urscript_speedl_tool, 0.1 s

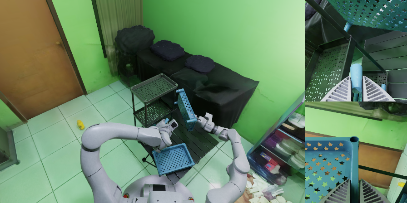R 279 957 803, -84 -7 54, 5 98 20, 13. L 110 893 661, 14 58 80, 64 56 -52, 17. Camera 1187, 2 72 70, 100 -2 0

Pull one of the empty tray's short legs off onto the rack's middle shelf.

speedl(in_tool([0.000, 0.000, 0.000, 0.00, 0.00, 0.00]), a=5) # right
rq_move(255) # right
speedl(in_tool([-0.001, -0.054, -0.016, 0.10, -0.17, -0.08]), a=5) # left
rq_move(246) # left
